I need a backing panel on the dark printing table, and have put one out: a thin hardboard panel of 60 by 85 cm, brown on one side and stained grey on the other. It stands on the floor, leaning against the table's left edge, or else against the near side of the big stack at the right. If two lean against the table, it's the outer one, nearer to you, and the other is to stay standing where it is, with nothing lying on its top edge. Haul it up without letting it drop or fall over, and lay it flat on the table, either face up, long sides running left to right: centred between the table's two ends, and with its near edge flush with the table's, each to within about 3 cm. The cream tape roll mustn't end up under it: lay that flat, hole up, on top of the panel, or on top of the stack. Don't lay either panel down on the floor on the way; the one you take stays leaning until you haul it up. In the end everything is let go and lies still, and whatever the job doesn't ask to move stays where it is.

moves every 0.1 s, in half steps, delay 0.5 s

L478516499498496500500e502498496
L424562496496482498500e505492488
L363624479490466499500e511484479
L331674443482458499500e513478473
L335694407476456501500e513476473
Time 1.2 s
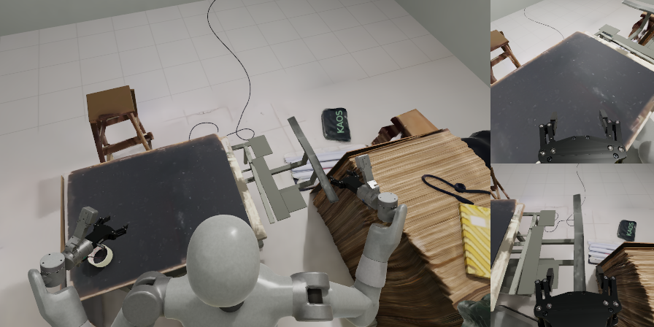C559 R602755390471556578593499536071e602760274 L388755342532558575592500461071e397750227

L366678391474462501500e511478477
L421620414482476501500e507484486
L470550460492490500500e506492492
L495512488
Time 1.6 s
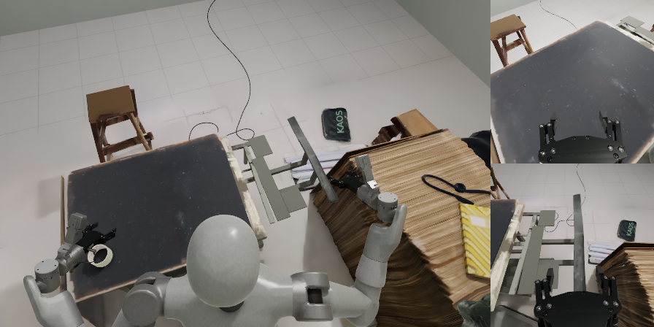C559 R602755390471556578593499536071e602760274 L363776338516562577598500480071e398748224

hold
hold
hold
L496510504500500500488
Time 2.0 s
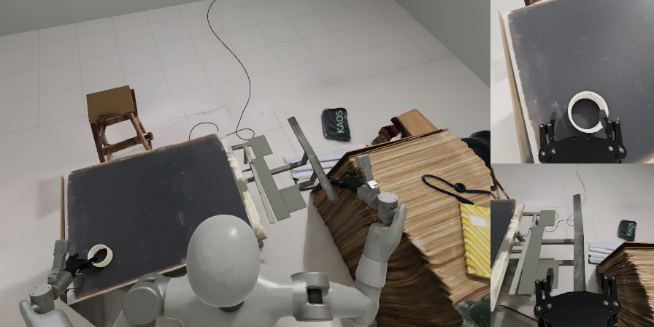C559 R602755390471556578593499536071e602760274 L345801322501571570600500499071e400745221

L493520512500500500488
L491522519500500500492
L493518518
L495510512
L497510510500500502488
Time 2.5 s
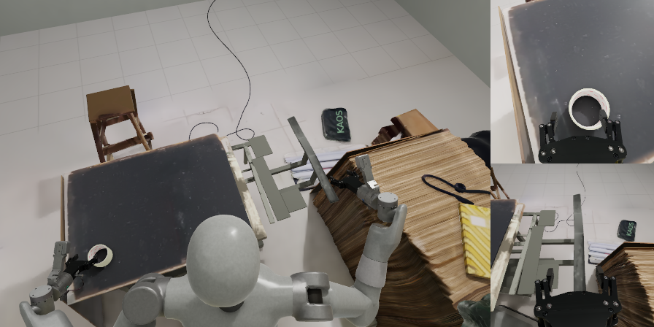C559 R602755390471556578593499536071e602760274 L344802322501571570600499499067e399745221

L495514510500500502488
L495516512500500500492
L495514512
L497512510
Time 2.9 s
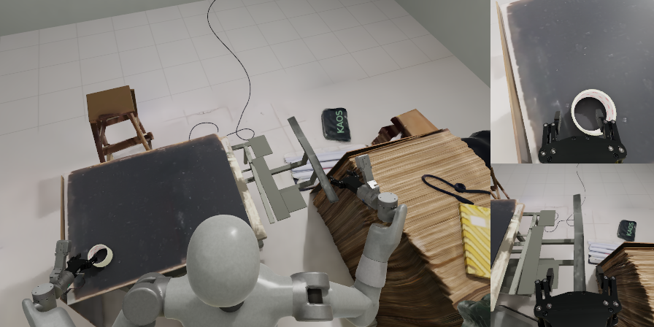C559 R602755390471556578593499536071e602760274 L343806324501571570600499499060e398746223

L496510508
L496508508
L496508506502500500491
L498508504502500500491
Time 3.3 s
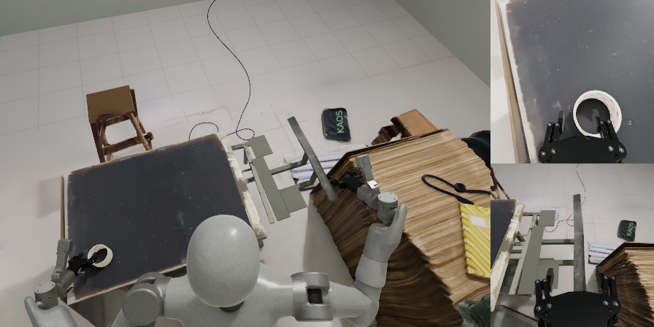C559 R602755390471556578593499536071e602760274 L342809326501572570600500499048e397748225

L500510502500500500494
L500508502
L498508502
L498506502
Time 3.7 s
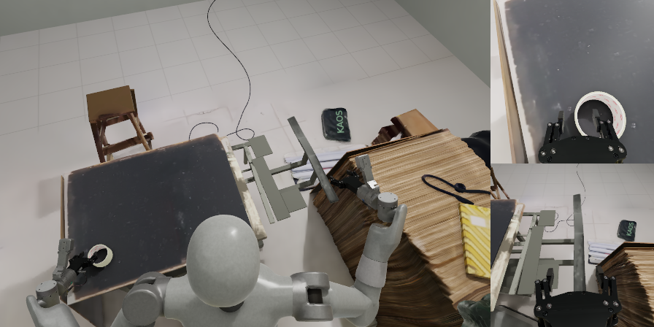C559 R602755390471556578593499536071e602760274 L342811327501571570600500499045e396748226

L498506502
L498506502
L500506502
L500504504
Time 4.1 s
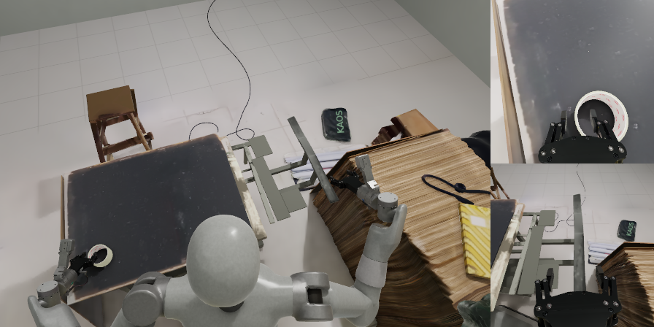C559 R602755390471556578593499536071e602760274 L342813327501571570600499499040e396749227

L498506502
L498506502
L498506502
L500504504
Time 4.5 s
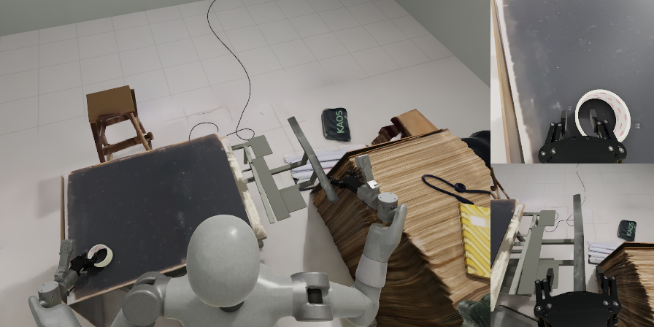C559 R602755390471556578593499536071e602760274 L342815327501571570600499499040e396750227

L500506502
L498504502
L498502502500500502460
L500500504500500502460
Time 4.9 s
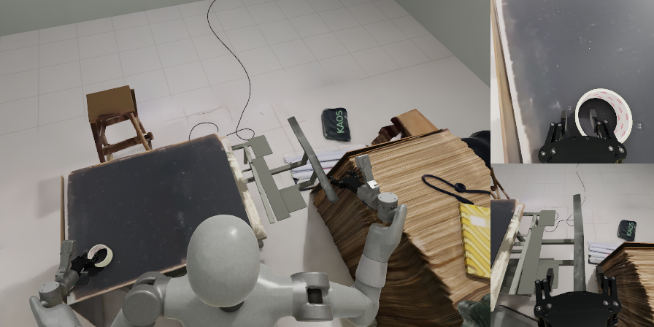C559 R602755390471556578593499536071e602760274 L341816327501571570600499500040e396750227

L500498504500502500473
L500498502500502500492
L500498502500500500492
L500498502500500500492
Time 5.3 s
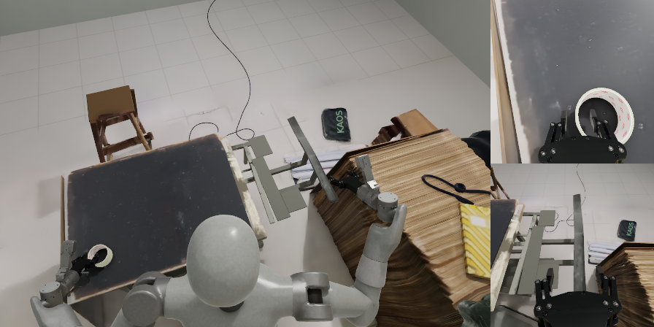C559 R602755390471556578593499536071e602760274 L341817327500571570600500500027e396750227

hold
hold
hold
hold
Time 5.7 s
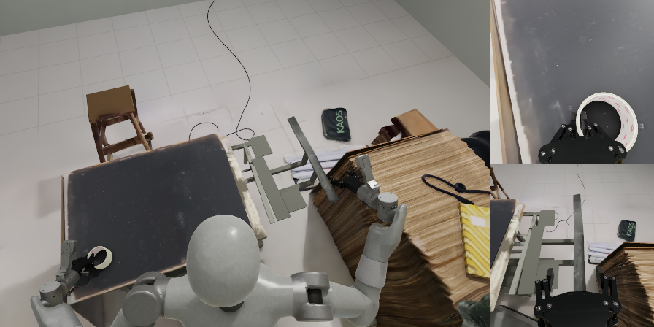C559 R602755390471556578593499536071e602760274 L341817327501571570600500499009e396750227

L514460507
L527420513502502500492
L529440513502506502492
L526482509500506502492
L526498509500506500492
L527498511500506500492
L527498511500506500492
L529500511498506500492
L526500509498506500492
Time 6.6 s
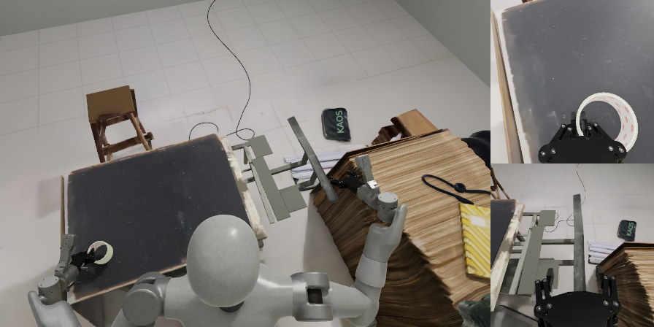C559 R602755390471556578593499536071e602760274 L347806330503571571600500496009e397748225

L518500505
L518502505500504500492
L522502509500506500492
L527502511500508500492
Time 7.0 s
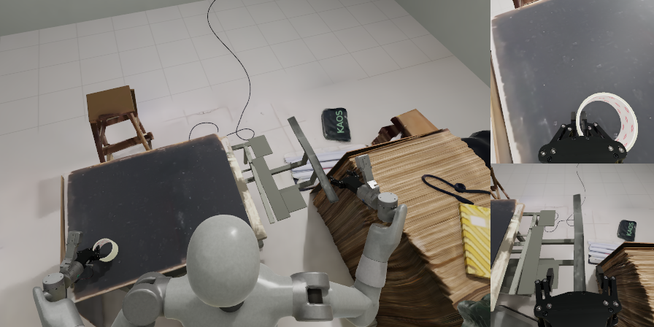C559 R602755390471556578593499536071e602760274 L352805333506571570600500492009e397748225

L527502513500508500492
L529500514500508500492
L529500514500506500492
L527500513500506500492
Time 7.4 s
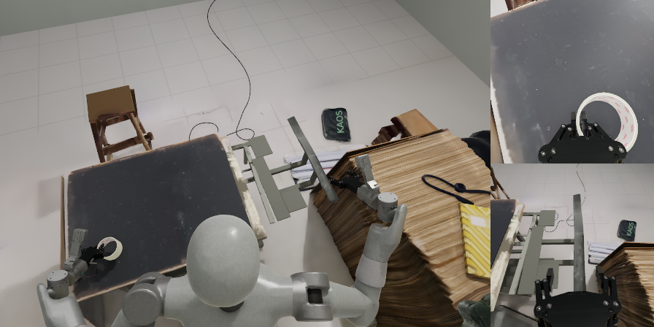C559 R602755390471556578593499536071e602760274 L356805335508571570599500488009e397748225

L519500509
L519500509500506500492
L525500513500506500492
L529500514500508500492
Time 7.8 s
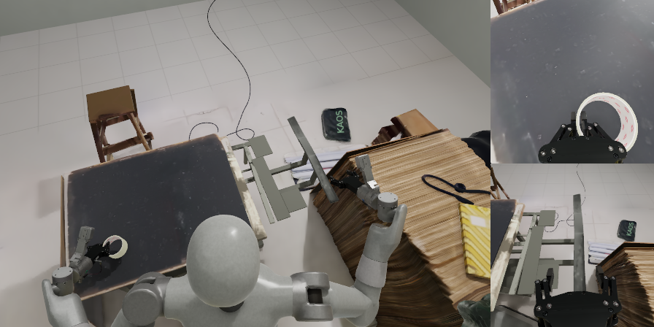C559 R602755390471556578593499536071e602760274 L362805337512571570599500483009e396748225

L529500514500508500492
L527500513500508500492
L527500513500506500492
L529500513500506500492
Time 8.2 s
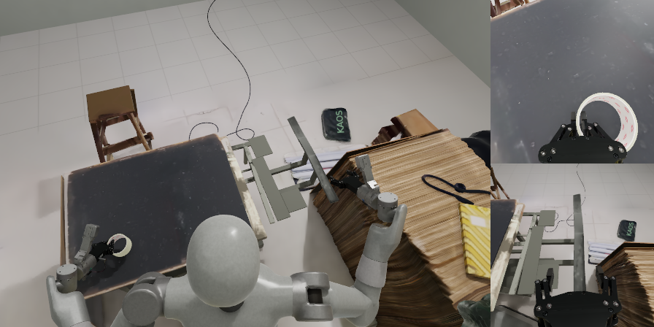C559 R602755390471556578593499536071e602760274 L366805339515571569598500479009e396748226

L521500511
L519500511500506500492
L523500513500506502492
L529500513500508500492
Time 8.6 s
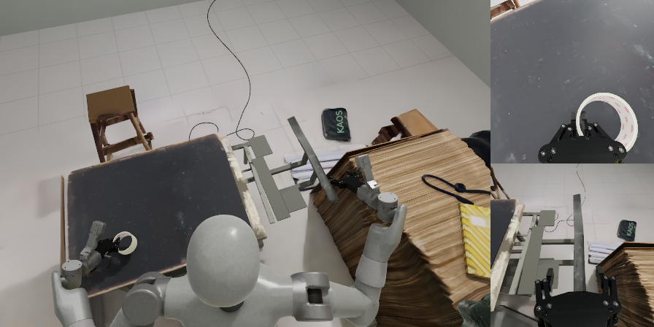C559 R602755390471556578593499536071e602760274 L372805342518571568597500475009e395748227

L529500513500508500492
L527500513500506500492
L529500514500506500492
L529500514500508500492
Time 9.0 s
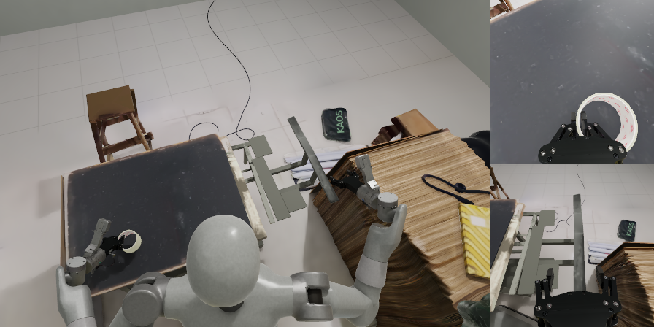C559 R602755390471556578593499536071e602760274 L376805344520571568596500471009e394748228

L519500509
L519500509500504500492
L525500513500506500492
L529500514500508500492
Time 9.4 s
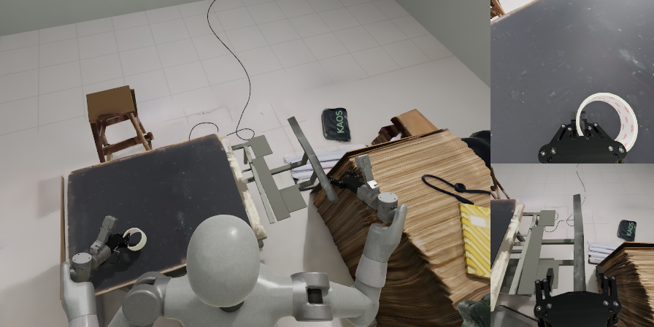C559 R602755390471556578593499536071e602760274 L382805347524571567594500466009e393748229

L527500513500508502492
L527500513500506502492
L529500514500506500492
L529500514500508500492
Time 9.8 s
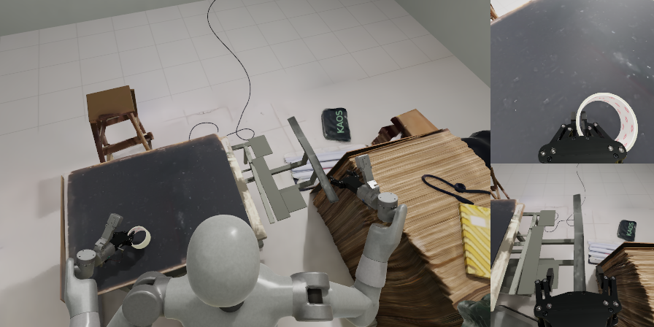C559 R602755390471556578593499536071e602760274 L386805349527571565593500462009e392749231

L519500509
L519500509500504500492
L525500511500506500492
L529498514500508500492
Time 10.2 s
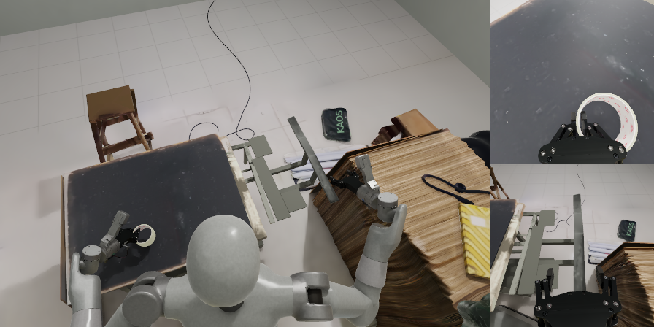C559 R602755390471556578593499536071e602760274 L391805351530571564591500458009e390749233

L527500515500506500492
L527500515500506500492
L527500513500508500492
L527498513500508500492
